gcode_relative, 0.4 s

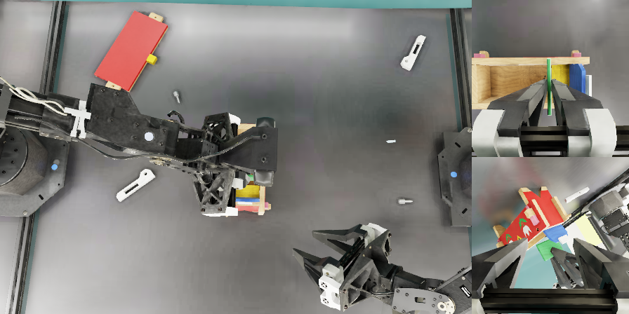R -146 -99 125, 31 75 -58, -59 64 50, 49. L -32 12 136, 0 -50 -87, -100 0 0, 3. Camera -173 14 812, 25 2 -97, 3 -100 -1

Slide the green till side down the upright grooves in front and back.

T1 G91 G1 X0.0 Y0.0 Z0.0 A0.0 B0.0 C0.0 S50.4
T2 G91 G1 X-0.3 Y-0.3 Z-8.8 A0.0 B0.0 C0.0 S0.0
